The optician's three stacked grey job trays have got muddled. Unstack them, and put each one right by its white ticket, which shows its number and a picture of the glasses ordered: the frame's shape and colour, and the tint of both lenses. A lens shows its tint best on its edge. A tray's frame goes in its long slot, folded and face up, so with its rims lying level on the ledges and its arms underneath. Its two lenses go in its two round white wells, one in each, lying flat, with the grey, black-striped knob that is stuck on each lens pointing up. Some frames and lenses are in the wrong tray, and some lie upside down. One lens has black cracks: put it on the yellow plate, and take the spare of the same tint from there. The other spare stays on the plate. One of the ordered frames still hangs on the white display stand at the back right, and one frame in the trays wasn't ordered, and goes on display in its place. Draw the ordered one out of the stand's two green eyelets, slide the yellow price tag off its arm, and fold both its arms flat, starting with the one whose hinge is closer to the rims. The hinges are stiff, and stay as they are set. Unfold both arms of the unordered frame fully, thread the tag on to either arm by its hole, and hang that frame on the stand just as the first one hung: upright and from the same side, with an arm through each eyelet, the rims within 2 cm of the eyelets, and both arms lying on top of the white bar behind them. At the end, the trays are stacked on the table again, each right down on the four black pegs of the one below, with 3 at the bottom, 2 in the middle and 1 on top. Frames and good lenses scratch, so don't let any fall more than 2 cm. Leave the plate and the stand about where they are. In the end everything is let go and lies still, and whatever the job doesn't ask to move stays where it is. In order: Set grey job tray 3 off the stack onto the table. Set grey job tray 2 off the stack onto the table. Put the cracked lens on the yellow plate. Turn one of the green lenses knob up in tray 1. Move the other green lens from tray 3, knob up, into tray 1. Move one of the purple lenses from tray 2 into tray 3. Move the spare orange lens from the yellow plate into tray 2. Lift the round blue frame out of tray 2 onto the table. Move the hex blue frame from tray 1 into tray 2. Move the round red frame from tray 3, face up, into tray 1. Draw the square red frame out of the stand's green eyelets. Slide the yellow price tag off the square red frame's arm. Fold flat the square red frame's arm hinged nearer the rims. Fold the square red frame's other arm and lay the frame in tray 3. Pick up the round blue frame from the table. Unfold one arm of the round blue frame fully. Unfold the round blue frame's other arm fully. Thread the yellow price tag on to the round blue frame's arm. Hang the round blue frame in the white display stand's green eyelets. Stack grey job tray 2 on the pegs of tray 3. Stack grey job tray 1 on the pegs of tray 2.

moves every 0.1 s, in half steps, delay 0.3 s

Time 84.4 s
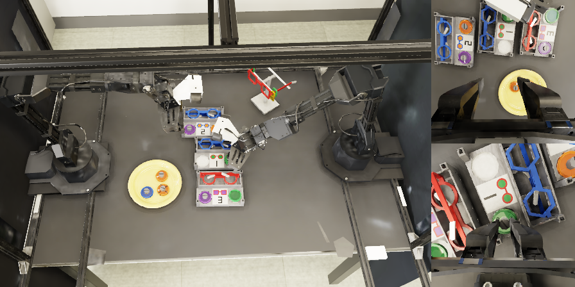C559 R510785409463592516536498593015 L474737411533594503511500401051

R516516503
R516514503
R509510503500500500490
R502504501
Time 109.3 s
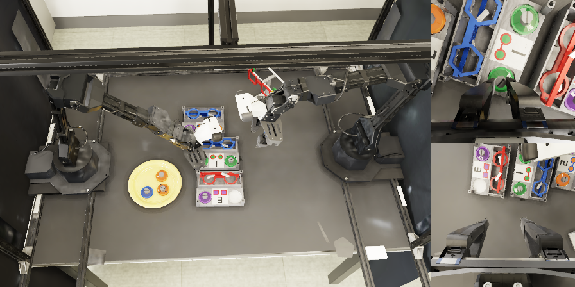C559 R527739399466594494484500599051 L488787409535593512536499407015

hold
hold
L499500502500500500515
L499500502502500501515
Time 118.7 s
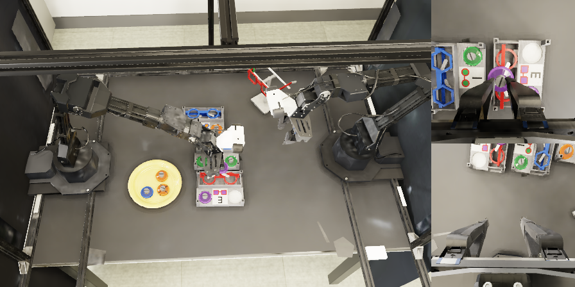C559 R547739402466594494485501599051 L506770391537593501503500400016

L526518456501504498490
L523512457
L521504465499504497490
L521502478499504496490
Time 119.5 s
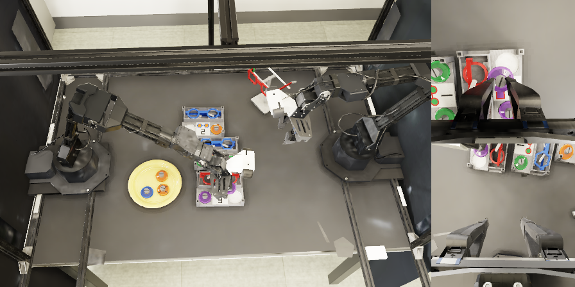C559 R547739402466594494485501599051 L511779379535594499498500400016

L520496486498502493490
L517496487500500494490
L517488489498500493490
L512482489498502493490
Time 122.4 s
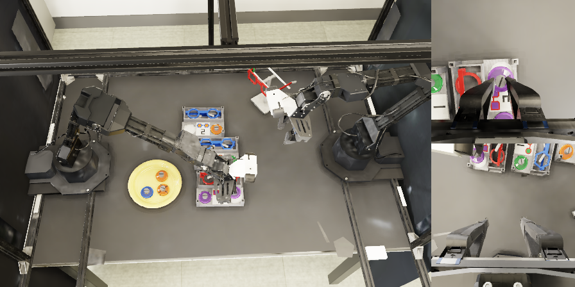C559 R547739402466594494485501599051 L515780376540592498497500400016

L493542502
L495540502499500504490
L495542502
L491540501
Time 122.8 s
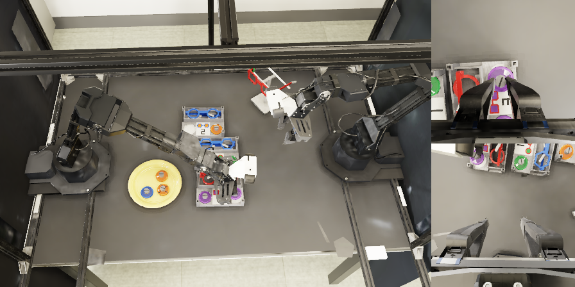C559 R547739402466594494485501599051 L516782376541591498496499400016

L488538504
L485538505
L486534504
L485532505
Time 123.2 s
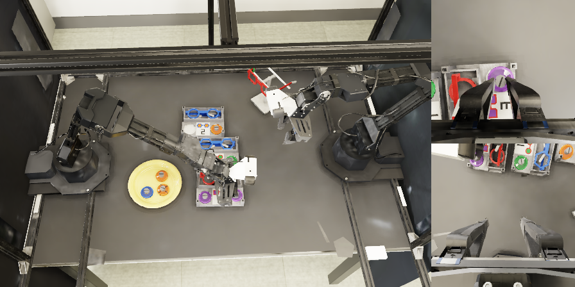C559 R547739402466594494485501599051 L516784375542591497496498400016

L492524504501500503490
L497520503
L497518501
L495520502
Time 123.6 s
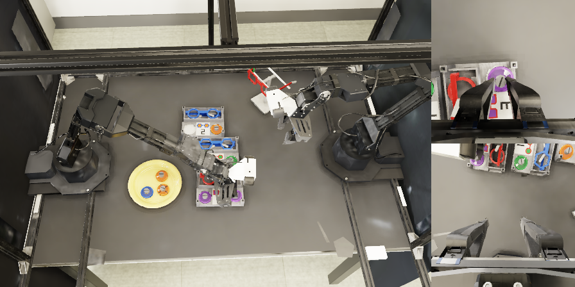C559 R547739402466594494485501599051 L516785375542591497496498400016

L495520502
L495520502
L495520502
L495520502
L497516503
L497512503
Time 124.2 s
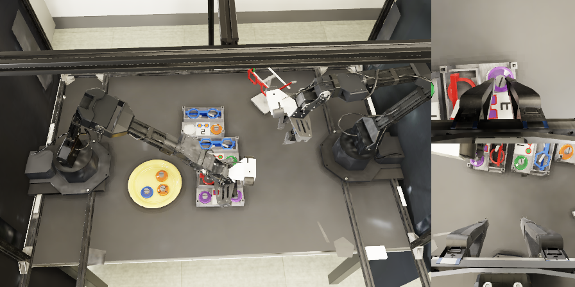C559 R547739402466594494485501599051 L516785375543590497496498400016

L497506501
L499504502
hold
hold
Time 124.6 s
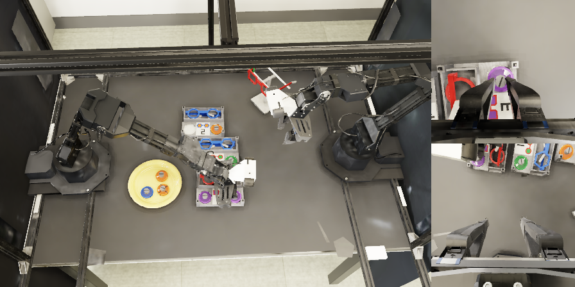C559 R547739402466594494485501599051 L516787375541591497496498400016

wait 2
L501498503500500500514
L500500500500500500514
L498500499500500500511
L498500499
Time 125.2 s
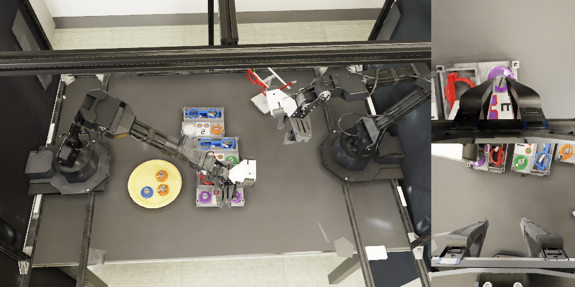C559 R547739402466594494485501599051 L516787375541591497496498400017

hold
hold
hold
L505470498499500496500
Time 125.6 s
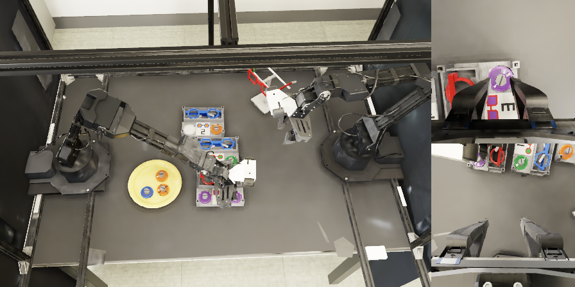C559 R547739402466594494485501599051 L516787375541591497496498400028

L510444497498500493500
L497422509499500496500
L481410519
L457424525500504500500
L438444527500508500500
L435462524501508503500
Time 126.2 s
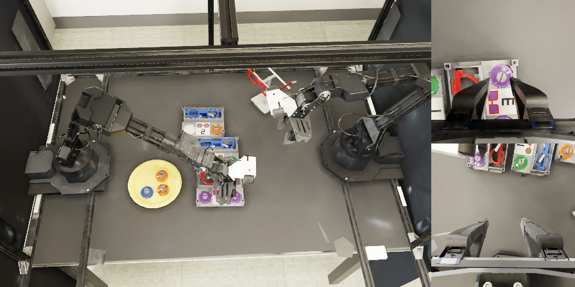C559 R547739402466594494485501599051 L515781376541591497496498400028

L430472520501508503500
L423480520501510503500
L421484521501510503500
L420490523499510502500
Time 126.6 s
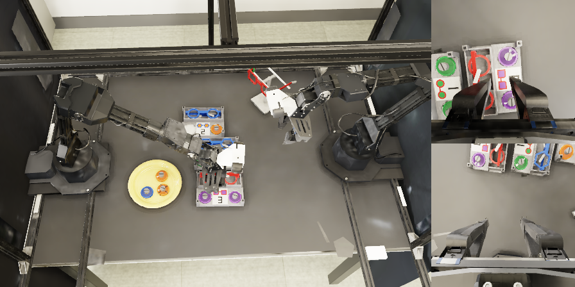C559 R547739402466594494485501599051 L505772380541591496492499400028

L421494521499510502500
L421500521499510502500
L421506521501508504500
L418510522501508504500
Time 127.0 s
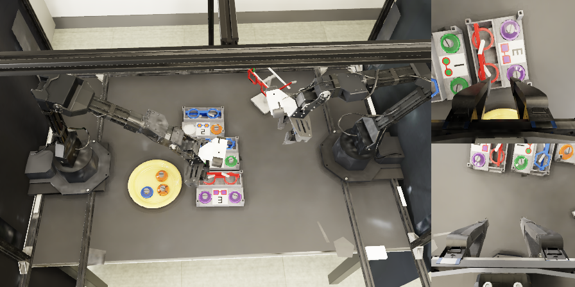C559 R547739402466594494485501599051 L492769384539592494485500401028

L421514521501508504500
L420516523501506504500
L420522523501506504500
L420526523500506506500
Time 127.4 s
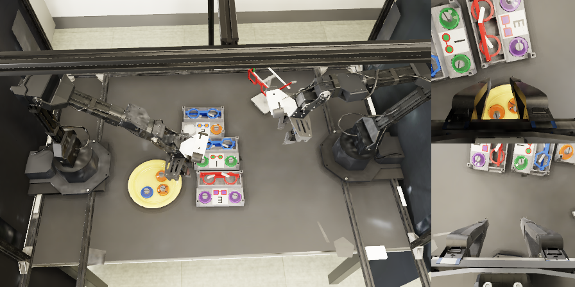C559 R547739402466594494485501599051 L478769388537593492480500402028

L430532520501504504500
L443536518
L453536513499502504500
L463534510
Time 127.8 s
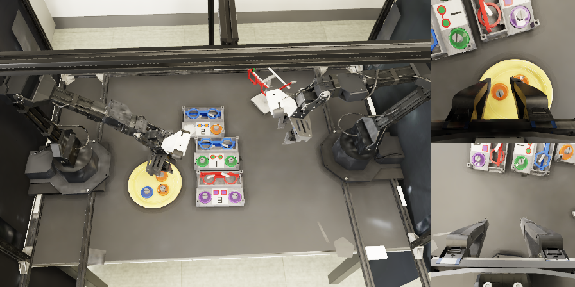C559 R547739402466594494485501599051 L464771392535593492476500403028

L475524506
L482526502
L489528500
L489530500
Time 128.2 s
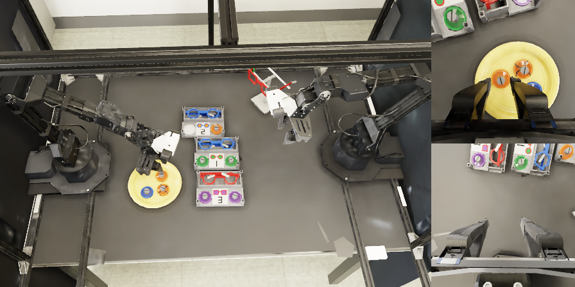C559 R547739402466594494485501599051 L457776394535593491475500403028

L489530500500500506500
L489530500500500506500
L491530501500500506500
L489530500
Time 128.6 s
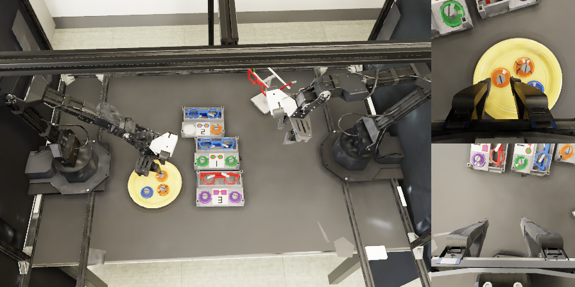C559 R547739402466594494485501599051 L456778394535593491475500403028

L491524501
L491518501
L491514501
L491514501
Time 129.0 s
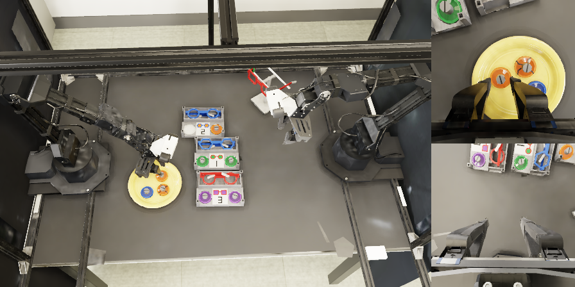C559 R547739402466594494485501599051 L456781395535593491475500403028

L492514499
L490514499
L494510500
L496506499
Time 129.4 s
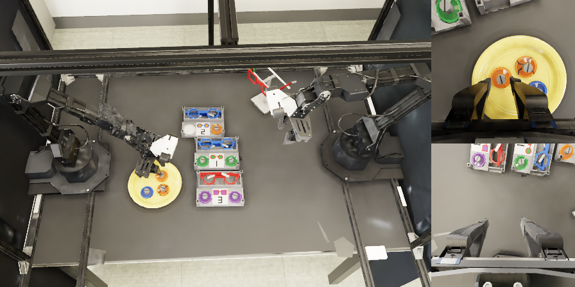C559 R547739402466594494485501599051 L455782395534593491475500403028

L497504501
hold
hold
hold
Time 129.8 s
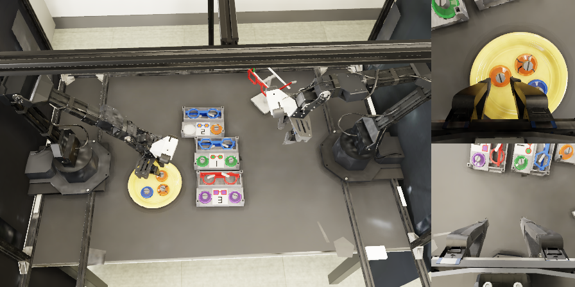C559 R547739402466594494485501599051 L455783395533594491475499403028

L502500501503510499500
L502500501506522500500
L502512501504522499500
L500520500503516499500
L500522500502510501500
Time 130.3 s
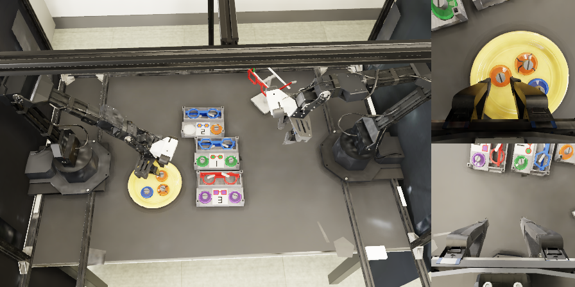C559 R547739402466594494485501599051 L454783395532594491470501405028

L498514499
L498512499
L498514499
L500516500
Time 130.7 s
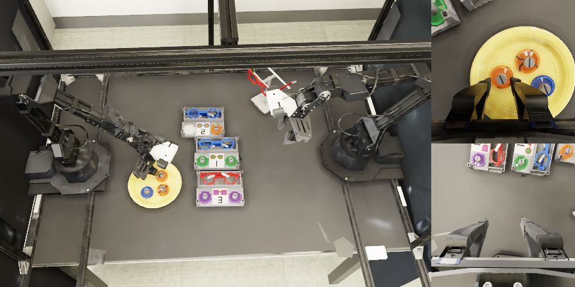C559 R547739402466594494485501599051 L454786395531594490460503408028

L500518500
L500516500
L500510500
hold
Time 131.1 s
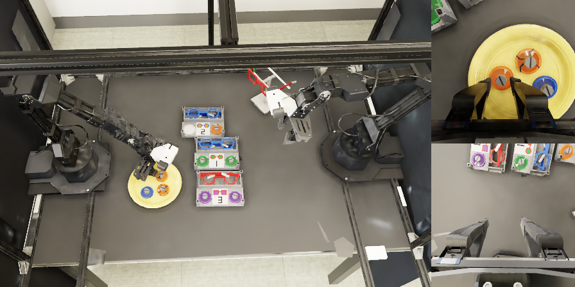C559 R547739402466594494485501599051 L454789395531594489460503408028

hold
hold
hold
L498500499500500500472
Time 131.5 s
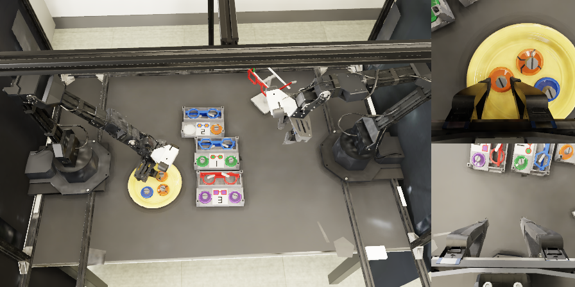C559 R547739402466594494485501599051 L454790395531594489460503408028

L500500500500500500472
L496502501500500500484
L498502499500502500485
L498502499500500500485
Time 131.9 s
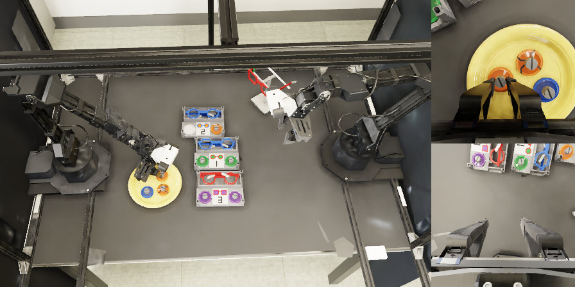C559 R547739402466594494485501599051 L455790395532594489460503408016

L506484500501500498490
L515466499500500494490
L517436500500500494490
L517414500500500494490
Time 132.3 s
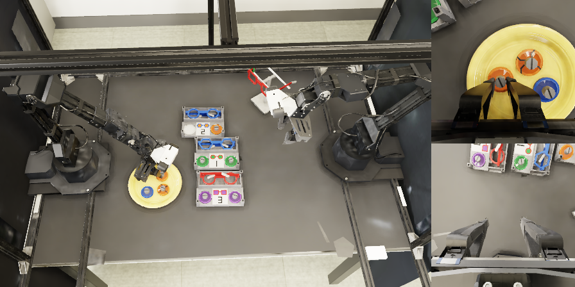C559 R547739402466594494485501599051 L455790395532594489460503408016

L519406513499492491490
L522406527500484489490
L529428550500472489490
L536448568500464489490
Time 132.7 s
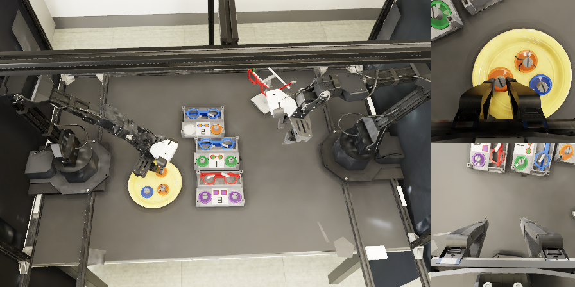C559 R547739402466594494485501599051 L455781395533594489460503408016

L529468550500474489490
L531478555499474491490
L537480564499468491490
L531482555498472493490
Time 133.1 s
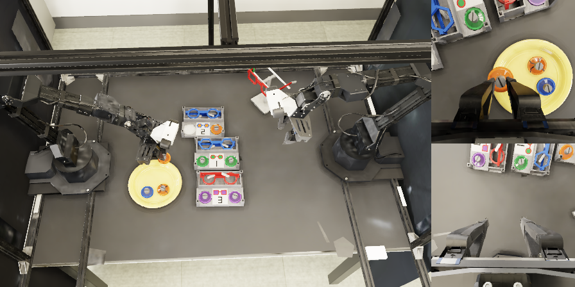C559 R547739402466594494485501599051 L458771403538593494476504403016

L535486559498472493490
L539490564498468495490
L536490561499472496490
L538492566500472494490
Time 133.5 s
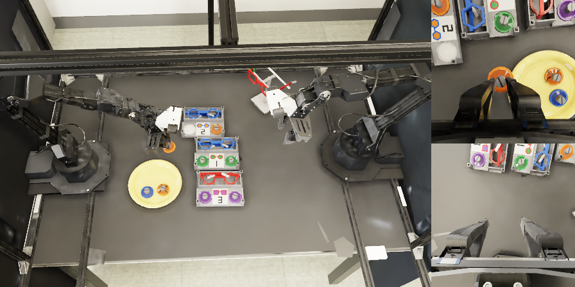C559 R547739402466594494485501599051 L462770413540592500492503400016

L541496570499470496490
L541498570499470496490
L540504567499474496490
L536508559499478496490
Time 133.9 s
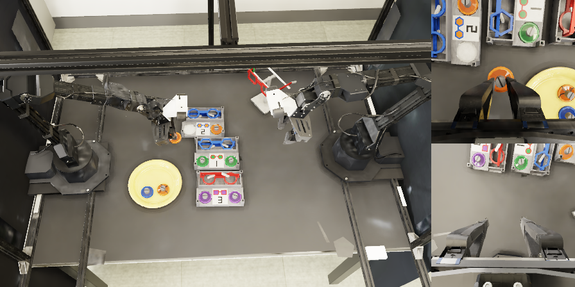C559 R547739402466594494485501599051 L466771423540591506510502400016

L533508552499480496490
L528504546499484496490
L524500534499488496490
L522500527501492496490
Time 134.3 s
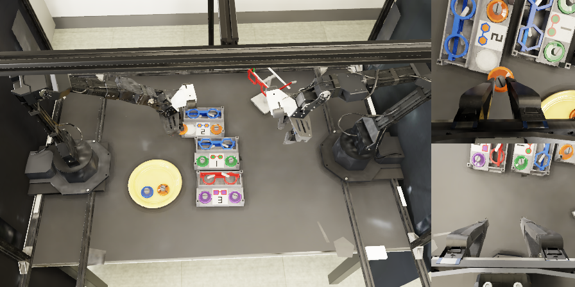C559 R547739402466594494485501599051 L471775434538592510525500403016

L521502520502494494490
L518502515502494494490
L516500516502494494490
L516500514501496496490
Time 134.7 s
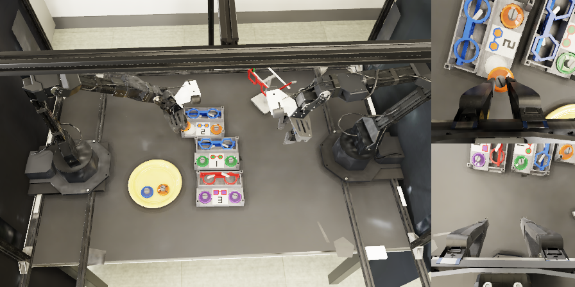C559 R547739402466594494485501599051 L473778439537592512531500405016

L516500516
L514502513501496496490
L511500510
L511492506
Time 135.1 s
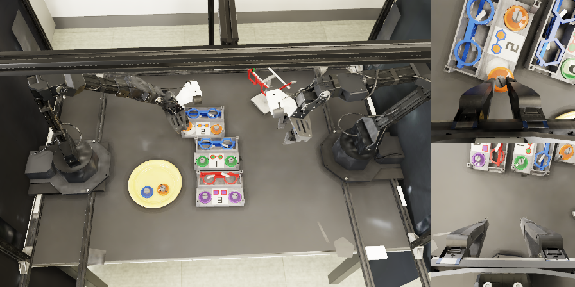C559 R547739402466594494485501599051 L474780440537592513533500406016

L509490505
L509490505
L509490505
L509490505
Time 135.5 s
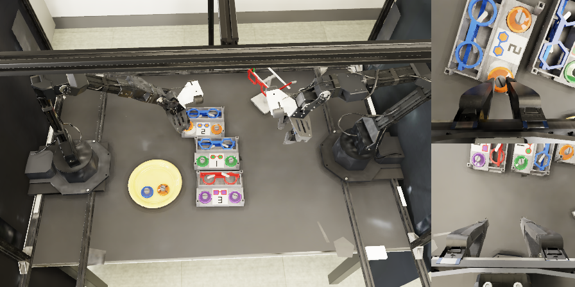C559 R547739402466594494485501599051 L475781441537592513534499406016

L509490505
L507492505
L505492504
L501496503
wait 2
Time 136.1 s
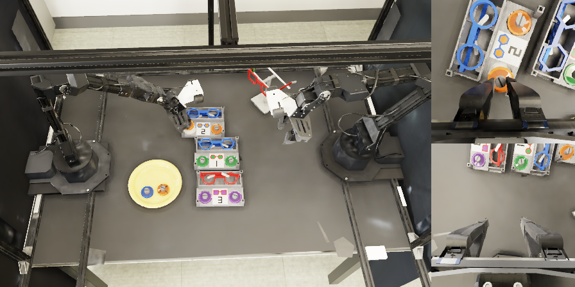C559 R547739402466594494485501599051 L475781442538591514535500406016

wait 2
L497512497
L493526495499500502490
L493536495
L491542495496500505490
L491532495
L491528495
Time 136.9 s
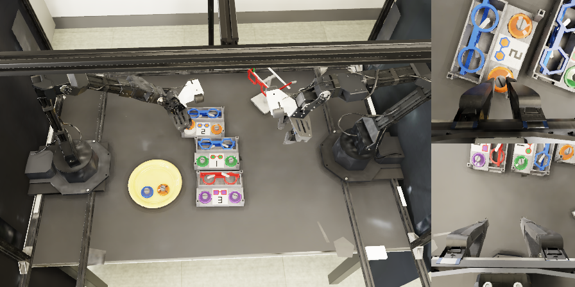C559 R547739402466594494485501599051 L476781442539591515535500406016

L489528494
L489524494
L488522492
L486522491
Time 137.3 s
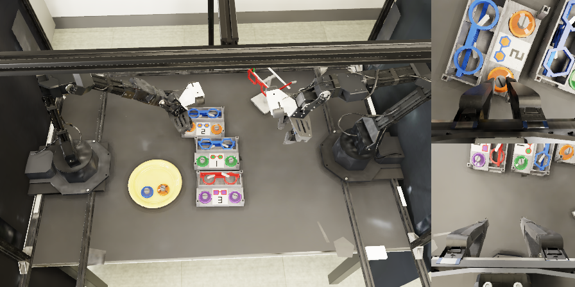C559 R547739402466594494485501599051 L477785442539591514536499407016

L484520492
L486516493
L493510495499502502490
L500504500
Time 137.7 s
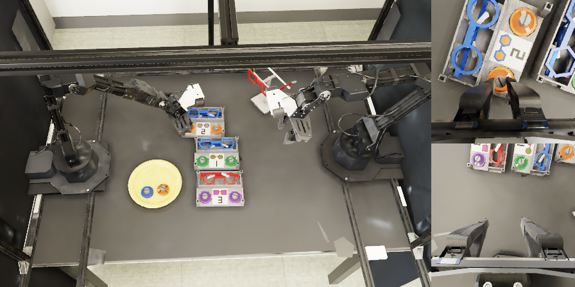C559 R547739402466594494485501599051 L476787442539591514536499407016

L498504499
L499506497
L496506499
L499504497
